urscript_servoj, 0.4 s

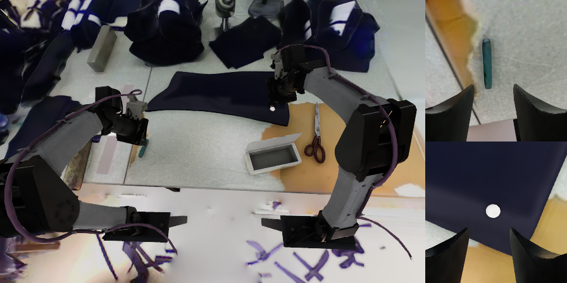R joints 12 123 99 -41 -1 1, 472 -207 73, 41 10 -91, 20 -98 -2, 48. L joints 7 93 61 -45 7 20, 297 338 72, 24 -10 -97, -24 -97 4, 47. Camera 41 7 695, 38 6 -92, 2 -100 -6
servoj([0.2072, 2.1454, 1.7330, -0.7198, -0.0135, 0.0101]) # right
rq_move(114) # right
servoj([0.1220, 1.6248, 1.0724, -0.7885, 0.1276, 0.3508]) # left
rq_move(119) # left

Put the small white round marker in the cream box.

servoj([0.2072, 2.1463, 1.7329, -0.7185, -0.0046, 0.0035]) # right
rq_move(115) # right
servoj([0.1247, 1.5899, 1.0040, -0.7343, 0.0892, 0.3454]) # left
rq_move(122) # left
